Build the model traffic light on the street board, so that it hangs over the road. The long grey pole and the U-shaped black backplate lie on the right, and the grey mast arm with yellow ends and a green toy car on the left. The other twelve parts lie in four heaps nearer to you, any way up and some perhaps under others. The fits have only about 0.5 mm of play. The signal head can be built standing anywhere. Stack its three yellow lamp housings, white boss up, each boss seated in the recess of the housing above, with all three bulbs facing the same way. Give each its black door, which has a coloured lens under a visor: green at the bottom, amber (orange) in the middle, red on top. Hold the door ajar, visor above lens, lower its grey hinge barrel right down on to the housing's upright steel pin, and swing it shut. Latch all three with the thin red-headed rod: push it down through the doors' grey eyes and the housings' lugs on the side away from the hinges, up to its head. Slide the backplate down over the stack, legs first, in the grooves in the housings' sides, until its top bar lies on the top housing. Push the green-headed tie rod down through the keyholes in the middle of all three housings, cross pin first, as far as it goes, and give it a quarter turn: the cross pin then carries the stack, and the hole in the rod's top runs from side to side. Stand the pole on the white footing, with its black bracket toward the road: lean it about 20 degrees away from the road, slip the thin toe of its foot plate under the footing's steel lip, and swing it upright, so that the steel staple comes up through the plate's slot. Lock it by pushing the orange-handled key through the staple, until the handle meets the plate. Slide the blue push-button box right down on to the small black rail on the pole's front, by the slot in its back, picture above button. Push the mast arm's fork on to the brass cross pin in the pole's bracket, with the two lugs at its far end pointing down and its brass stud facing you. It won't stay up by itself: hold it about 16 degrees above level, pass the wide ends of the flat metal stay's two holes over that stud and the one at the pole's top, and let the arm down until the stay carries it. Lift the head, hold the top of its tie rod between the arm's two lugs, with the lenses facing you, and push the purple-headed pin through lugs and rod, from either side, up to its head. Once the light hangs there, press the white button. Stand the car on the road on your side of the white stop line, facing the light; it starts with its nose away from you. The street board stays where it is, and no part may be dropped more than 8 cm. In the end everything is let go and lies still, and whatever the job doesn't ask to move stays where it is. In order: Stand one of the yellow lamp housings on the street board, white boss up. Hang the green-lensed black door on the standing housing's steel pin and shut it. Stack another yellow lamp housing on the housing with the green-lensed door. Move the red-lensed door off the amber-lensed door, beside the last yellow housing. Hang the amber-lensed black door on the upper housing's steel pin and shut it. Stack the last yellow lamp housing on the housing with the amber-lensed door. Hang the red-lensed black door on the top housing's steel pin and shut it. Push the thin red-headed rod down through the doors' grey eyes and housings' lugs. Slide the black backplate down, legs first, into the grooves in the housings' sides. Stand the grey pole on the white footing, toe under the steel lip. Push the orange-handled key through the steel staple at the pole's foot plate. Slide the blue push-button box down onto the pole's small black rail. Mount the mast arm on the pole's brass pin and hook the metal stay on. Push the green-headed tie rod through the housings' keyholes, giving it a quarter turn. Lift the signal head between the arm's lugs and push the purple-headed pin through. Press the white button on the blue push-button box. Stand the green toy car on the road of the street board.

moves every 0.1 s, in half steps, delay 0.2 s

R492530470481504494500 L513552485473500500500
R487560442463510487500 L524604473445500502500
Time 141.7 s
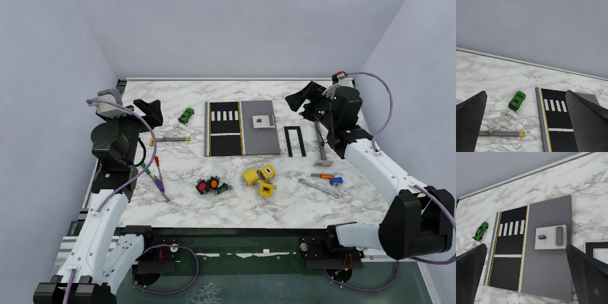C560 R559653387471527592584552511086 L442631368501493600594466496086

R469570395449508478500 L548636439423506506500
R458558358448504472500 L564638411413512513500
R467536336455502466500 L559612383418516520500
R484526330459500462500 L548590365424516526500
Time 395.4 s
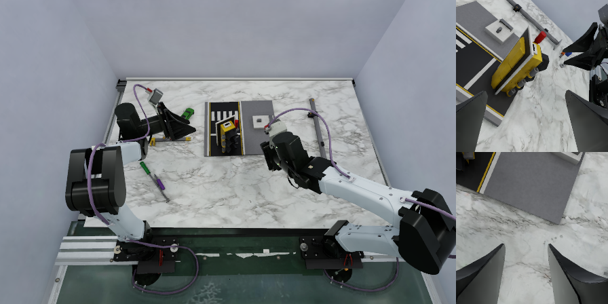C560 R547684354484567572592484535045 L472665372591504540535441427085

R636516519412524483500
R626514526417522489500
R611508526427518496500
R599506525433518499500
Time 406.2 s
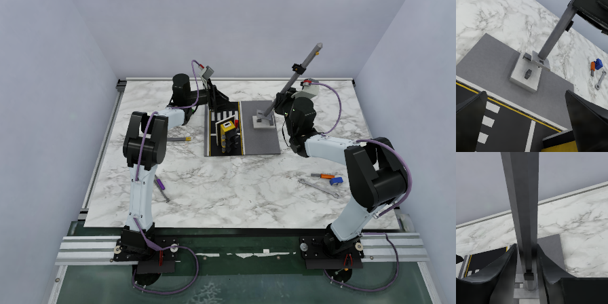C560 R550666406497505600593536501018 L507677409596505527525448418085

R503530501508500507490
R503520501511500508490
R503512501511500508490
R503502501511500508490
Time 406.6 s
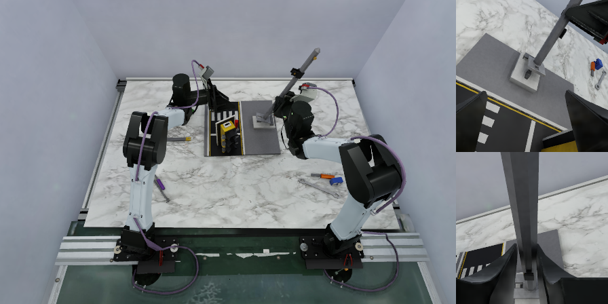C560 R550671406497506600593536500018 L507677409596505527525448418085

R504500500511500508490
R504500500511500508490
R504500500510500506490
R501498502510500506490
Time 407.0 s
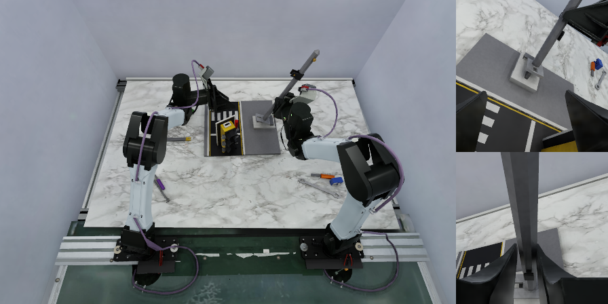C560 R550671406497506600593537500018 L507677409596505527525448418085

R499488503512498505490
R497484504509498505490
R498484501508500503490
R498484501506500504490
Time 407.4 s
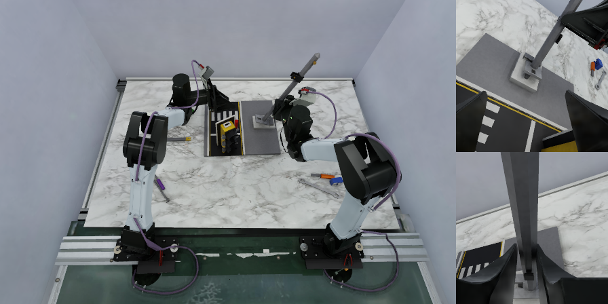C560 R550673405497504600592538501018 L507677409596505527525448418085

R498488501
R501492502
hold
hold
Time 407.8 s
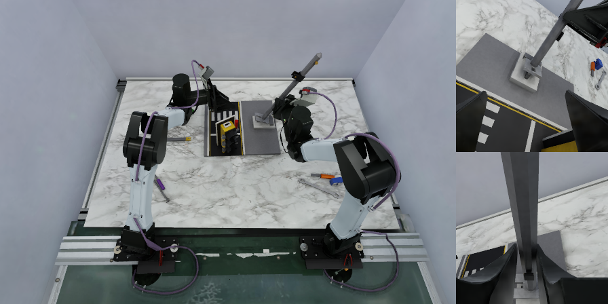C560 R550671406497501600592540502018 L507677409596505527525448418085

hold
R502508499
R504512498
R504514498
R504512500
R503506501
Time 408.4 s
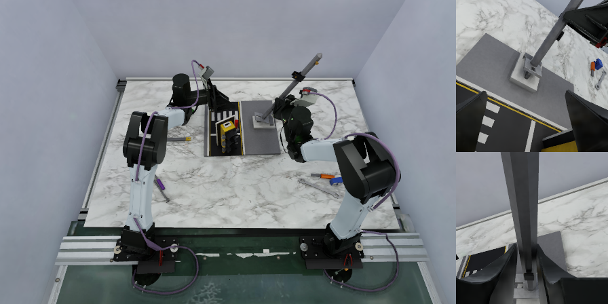C560 R550672405497501600592540502018 L507677409596505527525448418085

hold
hold
hold
hold
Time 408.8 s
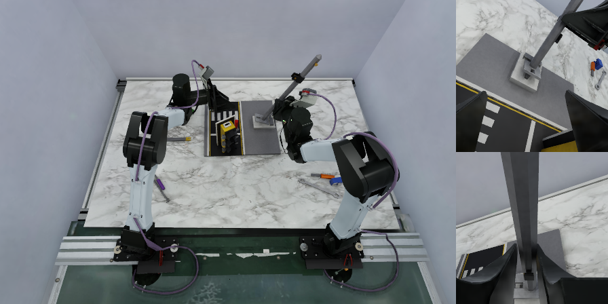C560 R550672405497501600592540502018 L507677409596505527525448418085

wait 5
R502504499501500497490
R504506500500500496490
R502506499500500491490
R500504500499500489490
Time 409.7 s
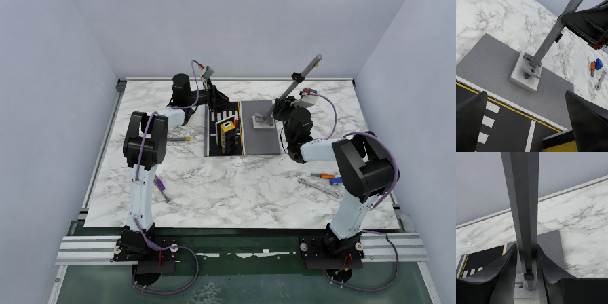C560 R550673405497501600592540502018 L507677409596505527525448418085

R497502499500500487490
R496502500499500485490
R493500499499500485490
R493500499500500487490
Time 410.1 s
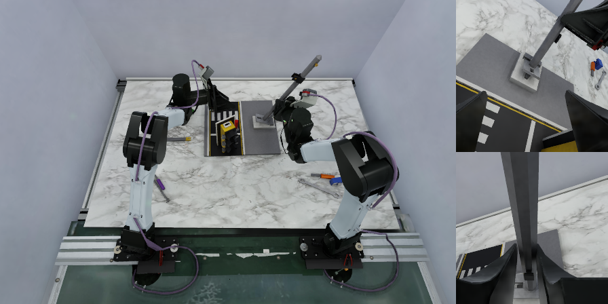C560 R551673406497501600593538502018 L507677409596505527525448418085

R496500500499500489490
R496500502499500489490
R496500502499500489490
R496500500500500491490
